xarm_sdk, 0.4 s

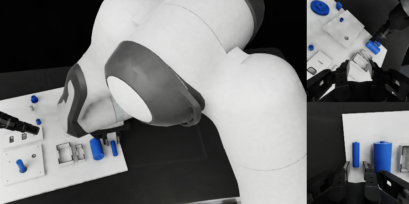R 414 29 30, 0 0 -100, -10 99 0, 26. L 409 244 127, 10 -70 -71, -67 -58 47, 38. Camera -200 -7 858, 66 -9 -74, -14 -99 0
right.set_servo_cartesian([413.6, 29.1, 29.6, -179.8, 0.1, -174.0])
right.set_gripper_position(260)
left.set_servo_cartesian([409.2, 243.8, 127.1, 146.3, -31.8, -29.7])
left.set_gripper_position(378)

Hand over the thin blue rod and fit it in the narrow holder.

right.set_servo_cartesian([413.2, 28.9, 30.1, -179.9, 0.0, -174.0])
left.set_servo_cartesian([417.3, 236.9, 127.9, 144.4, -30.1, -27.5])
left.set_gripper_position(376)
